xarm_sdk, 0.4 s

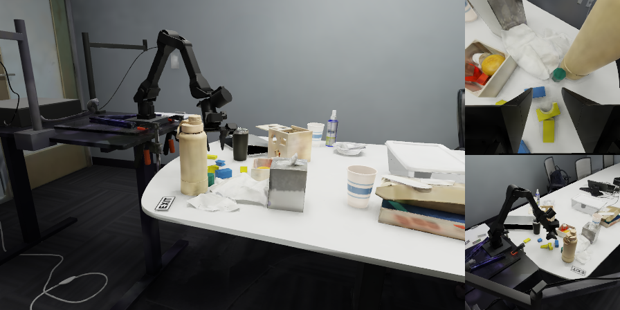R 406 -166 118, 36 -48 -80, -78 -62 2, 49. Camera 827 -1191 421, -31 91 -29, 95 33 0
arm.set_servo_cartesian([406.3, -166.0, 118.0, 178.7, -36.7, -50.7])
arm.set_gripper_position(480)

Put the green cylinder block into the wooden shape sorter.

arm.set_servo_cartesian([388.9, -204.4, 89.8, 178.6, -35.6, -60.4])
arm.set_gripper_position(495)
